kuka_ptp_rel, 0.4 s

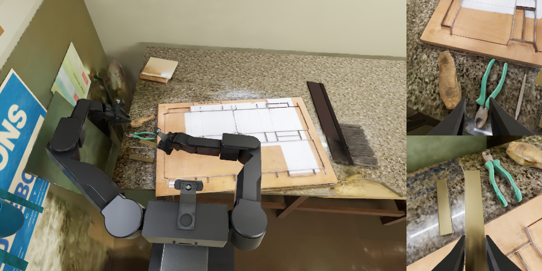R joints -75 7 88 -95 -77 -17 43, 417 189 90, 23 70 -67, 95 -33 -2, 22. L joints 99 -52 -113 46 74 -74 -12, 538 368 138, 27 -66 -70, -93 -37 -1, 27. Camera -184 -46 1088, 56 1 -83, 5 -100 2

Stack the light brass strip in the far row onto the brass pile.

R: PTP_REL {A1 1.98, A2 -4.64, A3 1.14, A4 2.80, A5 2.19, A6 3.32, A7 -0.26}
R: GRIP(11.4)
L: GRIP(28.2)
